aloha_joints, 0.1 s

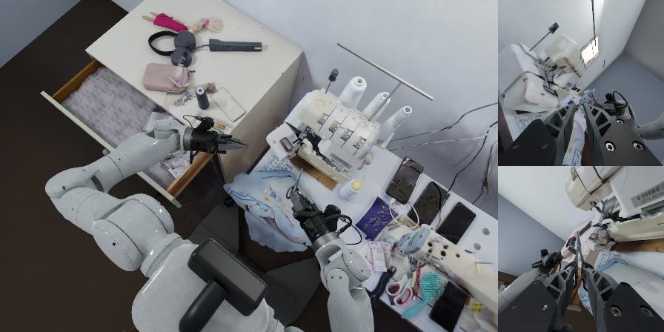R joints -100 -39 72 -135 96 31 -12, 324 -4 183, 44 83 -35, 40 -53 -74, 17. L joints 115 -32 -90 -95 -84 17 -61, 352 208 174, 47 -88 10, -62 -24 74, 12. Camera 94 -16 1044, 24 19 -95, 62 -78 0
[2.001, -0.565, -1.568, -1.661, -1.470, 0.290, -1.064, 0.16, -1.745, -0.683, 1.252, -2.357, 1.681, 0.535, -0.209, 0.21]

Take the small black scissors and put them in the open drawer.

[2.060, -0.647, -1.580, -1.755, -1.571, 0.300, -1.005, 0.14, -1.686, -0.762, 1.194, -2.324, 1.673, 0.536, -0.154, 0.00]
